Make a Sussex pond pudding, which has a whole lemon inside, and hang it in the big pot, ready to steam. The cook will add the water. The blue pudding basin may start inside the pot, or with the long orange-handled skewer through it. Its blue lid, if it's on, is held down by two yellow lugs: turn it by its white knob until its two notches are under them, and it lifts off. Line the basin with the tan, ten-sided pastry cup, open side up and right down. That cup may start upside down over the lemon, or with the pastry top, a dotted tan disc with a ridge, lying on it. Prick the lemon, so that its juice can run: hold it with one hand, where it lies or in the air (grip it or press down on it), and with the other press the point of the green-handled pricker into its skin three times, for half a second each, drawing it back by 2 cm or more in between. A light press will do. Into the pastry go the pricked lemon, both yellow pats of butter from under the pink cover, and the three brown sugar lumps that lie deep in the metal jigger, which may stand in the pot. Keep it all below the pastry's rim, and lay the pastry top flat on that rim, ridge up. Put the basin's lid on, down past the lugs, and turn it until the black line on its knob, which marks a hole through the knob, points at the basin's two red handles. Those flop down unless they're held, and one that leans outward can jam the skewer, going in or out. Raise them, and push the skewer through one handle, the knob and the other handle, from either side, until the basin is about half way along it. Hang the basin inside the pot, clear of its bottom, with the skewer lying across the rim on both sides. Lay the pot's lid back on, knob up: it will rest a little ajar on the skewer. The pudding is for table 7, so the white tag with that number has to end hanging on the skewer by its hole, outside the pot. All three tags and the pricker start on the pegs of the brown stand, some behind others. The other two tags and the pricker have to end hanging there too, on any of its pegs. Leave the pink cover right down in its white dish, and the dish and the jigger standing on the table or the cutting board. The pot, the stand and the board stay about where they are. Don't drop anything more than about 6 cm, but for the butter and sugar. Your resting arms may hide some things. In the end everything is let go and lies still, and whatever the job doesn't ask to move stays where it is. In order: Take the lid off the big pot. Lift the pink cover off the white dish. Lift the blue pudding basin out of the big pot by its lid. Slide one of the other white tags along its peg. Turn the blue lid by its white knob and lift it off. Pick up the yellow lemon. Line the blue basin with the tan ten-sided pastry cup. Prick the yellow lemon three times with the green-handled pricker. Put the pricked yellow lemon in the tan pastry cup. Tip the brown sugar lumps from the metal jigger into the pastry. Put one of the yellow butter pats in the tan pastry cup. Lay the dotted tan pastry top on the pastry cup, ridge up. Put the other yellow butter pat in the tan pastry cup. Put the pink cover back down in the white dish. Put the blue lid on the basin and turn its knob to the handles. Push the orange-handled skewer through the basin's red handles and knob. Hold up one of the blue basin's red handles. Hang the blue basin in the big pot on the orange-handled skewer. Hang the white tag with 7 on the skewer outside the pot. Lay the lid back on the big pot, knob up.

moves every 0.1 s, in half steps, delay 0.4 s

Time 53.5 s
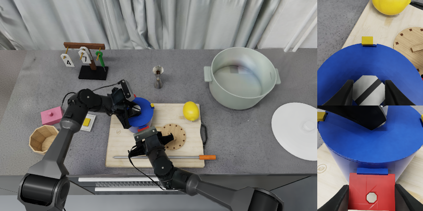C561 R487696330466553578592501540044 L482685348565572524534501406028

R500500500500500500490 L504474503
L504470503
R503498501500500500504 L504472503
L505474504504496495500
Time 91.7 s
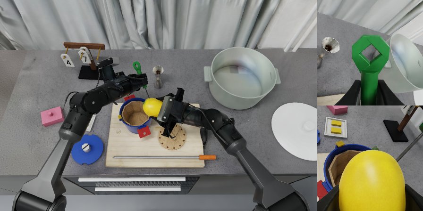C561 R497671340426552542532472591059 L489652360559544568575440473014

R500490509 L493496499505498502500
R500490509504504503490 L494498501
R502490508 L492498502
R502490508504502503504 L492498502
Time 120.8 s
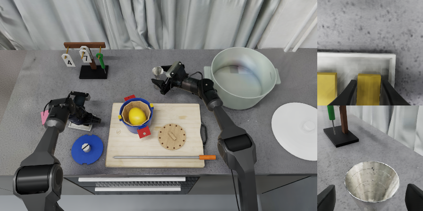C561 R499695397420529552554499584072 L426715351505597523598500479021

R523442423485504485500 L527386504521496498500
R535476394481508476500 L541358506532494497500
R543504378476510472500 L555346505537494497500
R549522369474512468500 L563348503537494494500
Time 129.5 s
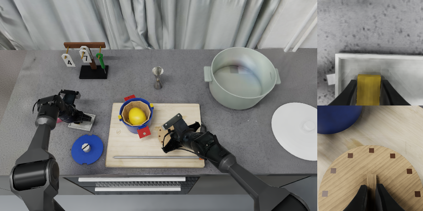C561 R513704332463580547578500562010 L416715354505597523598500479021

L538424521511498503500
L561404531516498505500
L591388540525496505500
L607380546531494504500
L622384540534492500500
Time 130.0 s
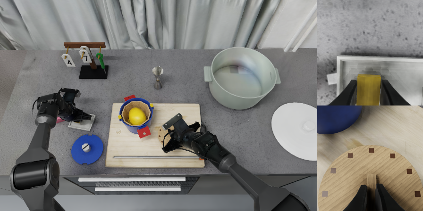C561 R513704332463580547578500562010 L417713355504597523598501480021

L631388535535492498500
L639398520533492494500
L641404507532492492500
L643420489527492491500
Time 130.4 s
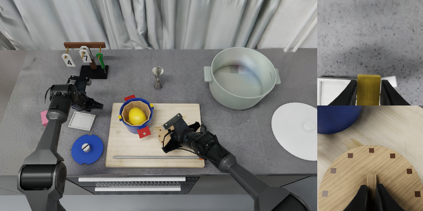C561 R513704332463580547578500562010 L432699362501594534598505482021

L644430474526492489500
L634450459521492489500
L621466450518492491500
L591484455514494493500
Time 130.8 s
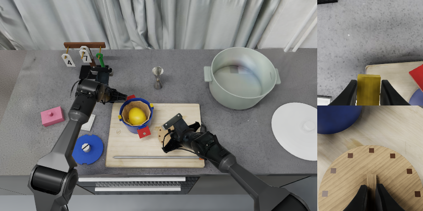C561 R513704332463580547578500562010 L459686365503588548599505486021

L567500460512496496500
L535506477512498498500
L518504491513500500500
L505490502513500500500
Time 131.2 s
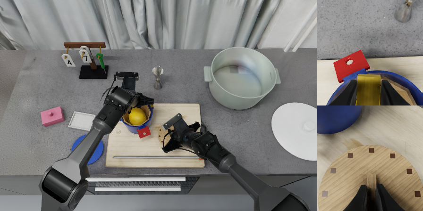C561 R513704332463580547578500562010 L482685357505585552600501490021

L499478507513500500500
L497472508513502500500
L497472508513502500500
L497470508512502501500
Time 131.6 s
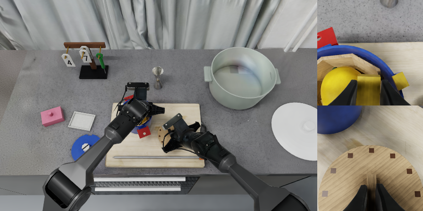C561 R513704332463580547578500562010 L487690353504586551600500492021

L496470509512502501500
L497474506512502501500
L500480504509502500500
L501490502
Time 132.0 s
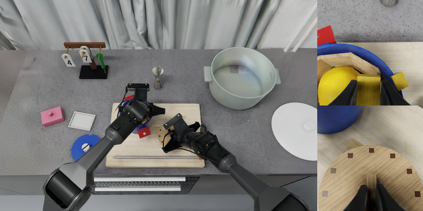C561 R513704332463580547578500562010 L487690353504585552600500492021

hold
hold
hold
hold
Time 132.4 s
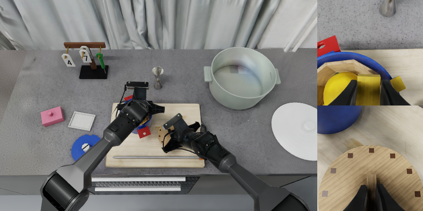C561 R513704332463580547578500562010 L487686354505582557600500491021

hold
hold
L500502500500500500516
L500502500500500500516
L500500500500500500509
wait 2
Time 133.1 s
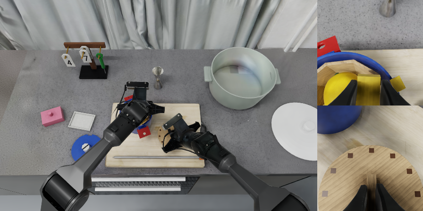C561 R513704332463580547578500562010 L487687354504582557600501491027

hold
L480486501497498499500
L462472500497496499500
L425472499493490499500
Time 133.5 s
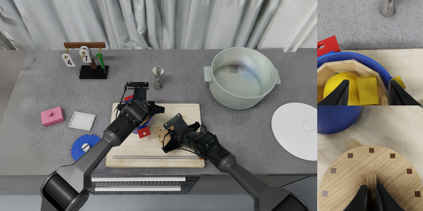C561 R513704332463580547578500562010 L487687354504582557600501491036

L395476498493486499500
L368494497490482498500
L353514495487482500500
L349526496485482501500
L350528497486482498500
L351528496487482498500
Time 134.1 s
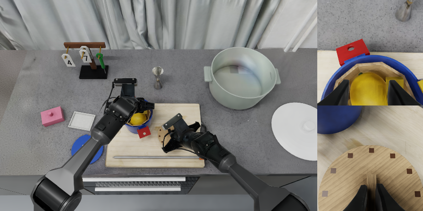C561 R513704332463580547578500562010 L475682354502583556600500497036

L352528498487482498500
L352528498487482496500
L352528498488482495500
L354530497487484493500
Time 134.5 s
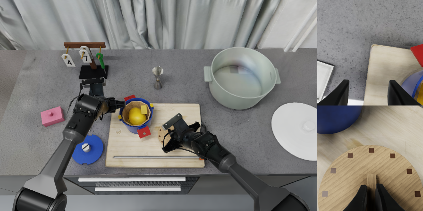C561 R513704332463580547578500562010 L445684353494587549599501511036

L356532496486484494500
L373534499486484494500
L386530501487486493500
L411524503489488492500
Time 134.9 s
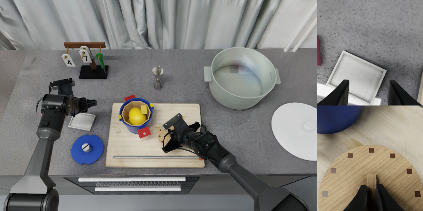C561 R513704332463580547578500562010 L418686352489589544598501522036

L429522503491492491500
L456518503493494490500
L474516502495496491500
L493512504497498490500
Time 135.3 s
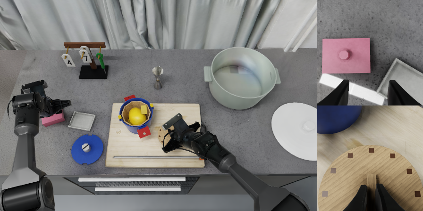C561 R513704332463580547578500562010 L398689351485591538595503531036

L502510504497500490500
L506510503498500492500
L509510504498500492500
L507510505498500492500
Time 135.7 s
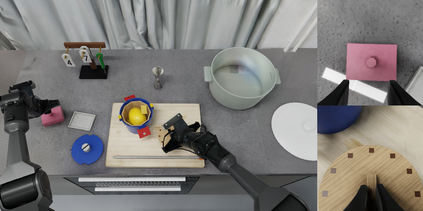C561 R513704332463580547578500562010 L389691351484592535594504534036

L507510505498500492500
L506508503498500492500
L504506500
hold
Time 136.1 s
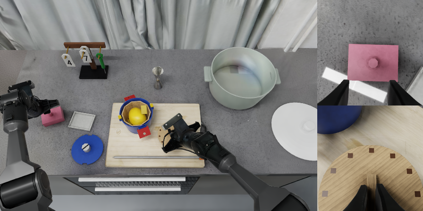C561 R513704332463580547578500562010 L389691351484592535594503534036

hold
hold
hold
L515498481500502500464
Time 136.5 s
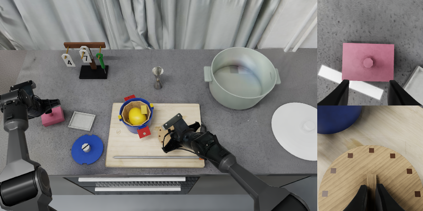C561 R513704332463580547578500562010 L390692352487593534594500534036

L531494464500504500464
L557488427503508501479
L581480404505512502500
L598478390505514502500
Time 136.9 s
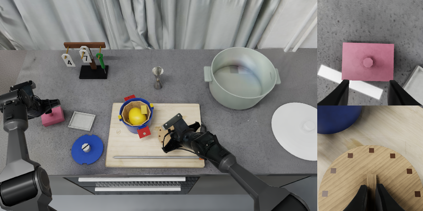C561 R513704332463580547578500562010 L390692351488593534594500534022

L604480387505516502500
L610488395504518500500
L615498400504520500500
L625506419503526501500
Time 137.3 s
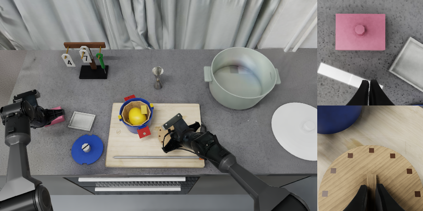C561 R513704332463580547578500562010 L402689336489593535596500529000

L631510436503528501500
L637510473503530501500
L638508500504530503500
L637506534502528504500
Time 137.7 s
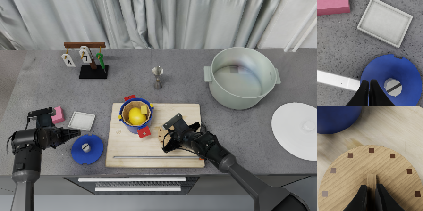C561 R513704332463580547578500562010 L422684320495590542599498515000

L636502562505526504500
L633498591505520504500
L631498603506518503500
L622498608506514503500
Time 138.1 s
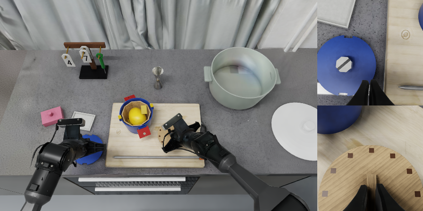C561 R513704332463580547578500562010 L446683316504589545600497496000

L615500607507514505500
L597500596507510505500
L581502582507508505500
L557506558505506504500
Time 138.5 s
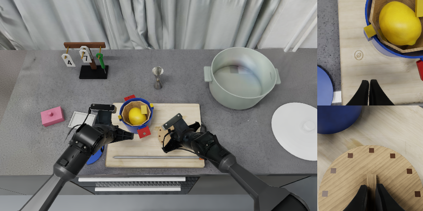C561 R513704332463580547578500562010 L468682330509588546599498485000

L540506542505504504500
L522510525505504504500
L510510515505502504500
L503506510505502504500
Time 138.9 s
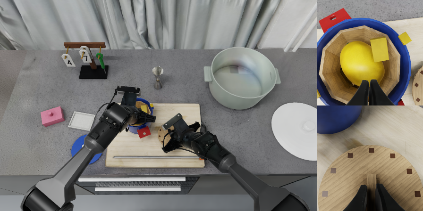C561 R513704332463580547578500562010 L483682344511588547598498480000

L503500510505502502500
L502496508506502503500
L502496508507502501500
L502496508507502501500
